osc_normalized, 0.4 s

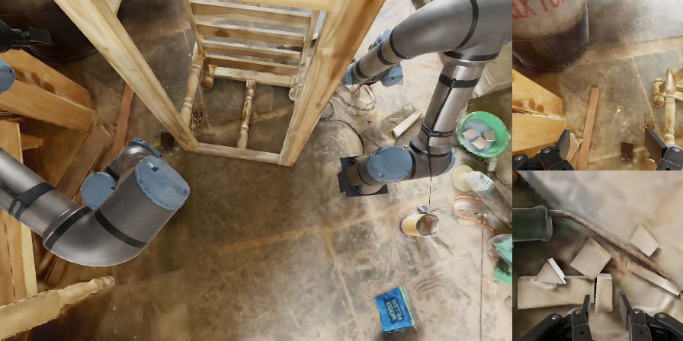R 473 -567 54, 0 0 -100, -63 -78 0, 39. L 378 522 605, 48 -1 -88, 0 -100 2, 88. Camera -151 -25 1229, 20 -1 -98, -10 -100 -1

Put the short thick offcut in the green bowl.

[0.001, -0.003, -0.050, 0.000, 0.000, 0.000, 0.20, 0.000, 0.000, 0.000, 0.000, 0.000, 0.000, -1.00]
